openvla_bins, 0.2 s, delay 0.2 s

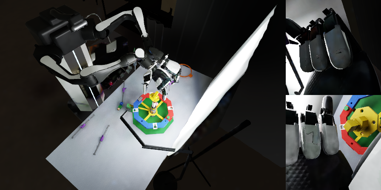R 67 -2 828, -30 94 14, -94 -27 -22, 91, tips 35 126 70, 36 8 77, 23 74 8, 39 72 -5, 53 72 -17. L 184 -79 1034, -8 99 6, 98 9 -18, 13, tips 31 -92 69, 31 -52 72, 20 -74 9, 32 -73 -5, 47 -73 -20. Camera 1024, 0 -54 -84

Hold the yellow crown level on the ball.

128 128 128 128 128 128 255 128 128 128 128 128 128 128 128 128 128 128 128 128 128 128 128 128 128 128 128 128 0 128 128 128 128 128 128 128 128 128 128 128 128 128 128 128
